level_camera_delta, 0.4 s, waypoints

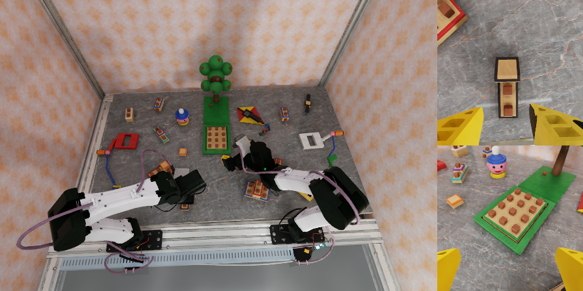R 66 857 495, -57 45 69, 77 0 63, 93. L -132 870 314, 1 94 34, 100 0 -2, 44. Camera 956, 0 85 52, 100 0 0

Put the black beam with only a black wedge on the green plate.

R500500500500500500499 L502555508500500500499
